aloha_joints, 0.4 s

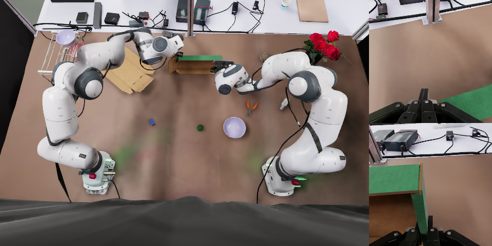R joints 2 45 33 -108 -126 135 131, 662 -194 61, 82 -3 -57, -4 -100 0, 10. L joints -14 40 -23 -92 54 154 -57, 682 100 154, 51 -15 -85, -27 -96 1, 0. Camera -147 4 1219, 32 2 -95, 3 -100 -1
[-0.240, 0.701, -0.408, -1.613, 0.940, 2.690, -0.987, 0.00, 0.030, 0.789, 0.568, -1.878, -2.193, 2.350, 2.284, 0.11]

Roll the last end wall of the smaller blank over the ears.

[-0.260, 0.668, -0.378, -1.673, 0.979, 2.709, -1.056, 0.00, 0.035, 0.805, 0.566, -1.859, -2.165, 2.343, 2.265, 0.00]
